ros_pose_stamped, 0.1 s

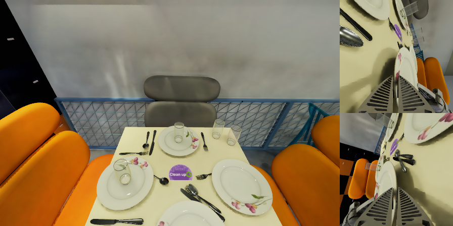R 166 -188 68, 47 77 -43, -1 -48 -88, 10. L 141 71 67, 59 -69 -42, 9 -46 88, 10. Base. Camera 55 19 692, 81 2 -58, 2 -100 0
right_pose: {position: {x: 0.1663, y: -0.1876, z: 0.0675}, orientation: {x: -0.835, y: 0.126, z: -0.208, w: 0.494}}
right_gripper: {position: 0.0097}
left_pose: {position: {x: 0.1409, y: 0.0714, z: 0.0667}, orientation: {x: 0.821, y: 0.196, z: 0.243, w: 0.479}}
left_gripper: {position: 0.0101}
base: {forward: 0.0000, left: 0.0000, turn_left: 0.000}

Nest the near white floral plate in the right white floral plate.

right_pose: {position: {x: 0.1649, y: -0.1874, z: 0.0706}, orientation: {x: -0.835, y: 0.127, z: -0.207, w: 0.494}}
right_gripper: {position: 0.0038}
left_pose: {position: {x: 0.1428, y: 0.0714, z: 0.0703}, orientation: {x: 0.821, y: 0.196, z: 0.243, w: 0.478}}
left_gripper: {position: 0.0035}
